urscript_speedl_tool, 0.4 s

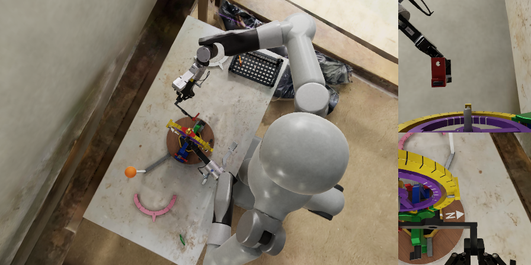R -87 1187 311, -48 69 -54, -76 -1 65, 9. L -52 1232 124, -68 0 73, -1 100 -1, 18. Camera 1434, 0 99 13, 100 0 0

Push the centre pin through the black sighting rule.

speedl(in_tool([-0.018, -0.131, 0.068, 0.01, 0.05, -0.42]), a=5) # right
rq_move(255) # right
speedl(in_tool([0.000, 0.000, 0.000, 0.00, 0.00, 0.00]), a=5) # left
rq_move(255) # left
